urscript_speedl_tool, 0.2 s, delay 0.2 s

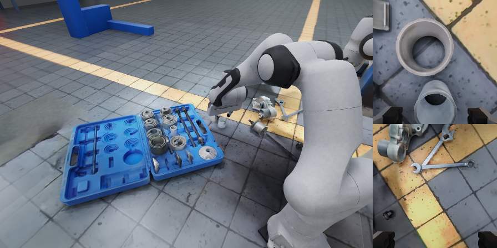R 746 447 829, -1 100 -1, 88 1 47, 78. L 213 687 854, -1 100 0, 95 1 31, 62. Camera 759, 0 66 75, 100 0 0

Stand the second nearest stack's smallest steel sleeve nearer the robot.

speedl(in_tool([0.000, 0.000, 0.000, 0.00, 0.00, 0.00]), a=5) # right
rq_move(0) # right
speedl(in_tool([-0.009, -0.129, -0.061, 0.00, 0.00, 0.00]), a=5) # left
rq_move(51) # left
